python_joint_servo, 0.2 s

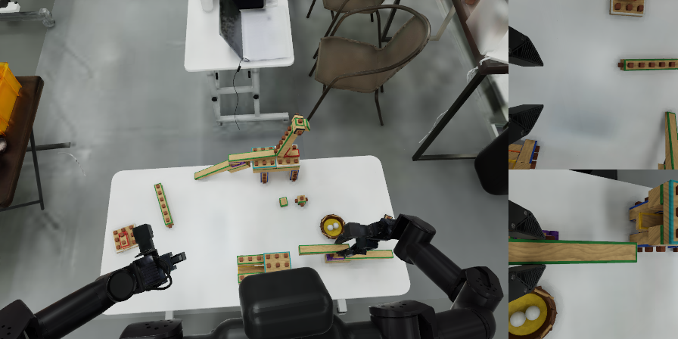R joints -21 -62 52 -84 -7 -2 52, 339 -286 106, 1 49 -87, 100 -2 0, 31. L joints -27 92 -64 -135 123 8 43, 308 301 233, 33 -10 -94, 24 -95 19, 47. Camera 7 38 1464, 45 -2 -89, -7 -100 -1
right.servo_j([-0.365, -1.082, 0.915, -1.474, -0.123, -0.027, 0.910])
right.gripper.move(0.031)
left.servo_j([-0.466, 1.613, -1.116, -2.349, 2.144, 0.139, 0.759])
left.gripper.move(0.047)

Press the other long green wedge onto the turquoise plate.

right.servo_j([-0.352, -1.073, 0.899, -1.466, -0.118, -0.030, 0.914])
right.gripper.move(0.000)
